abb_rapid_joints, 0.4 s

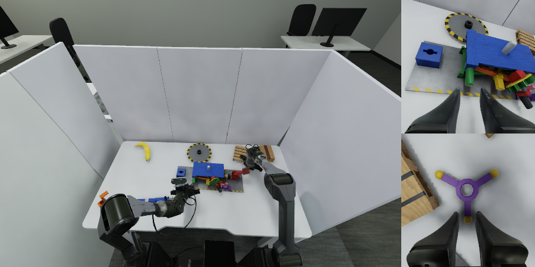R joints 10 133 -97 -15 52 59, 479 -269 23, 17 -16 -97, -65 -76 1, 21. L joints -52 92 -30 -65 -33 17, 295 99 110, 76 -20 -62, -2 -96 28, 26. Camera -95 19 944, 68 4 -73, 5 -100 0
T_ROB_R: MoveAbsJ [10.4,133.3,-97.0,-15.1,51.6,58.6], vmax, fine, tool0;
T_ROB_R: g_MoveTo 21.4;
T_ROB_L: MoveAbsJ [-51.6,92.1,-30.0,-65.3,-33.3,17.3], vmax, fine, tool0;
T_ROB_L: g_MoveTo 25.9;

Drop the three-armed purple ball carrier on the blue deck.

T_ROB_R: MoveAbsJ [9.8,134.6,-97.2,-15.8,49.5,58.7], vmax, fine, tool0;
T_ROB_R: g_MoveTo 20.8;
T_ROB_L: g_MoveTo 25.6;
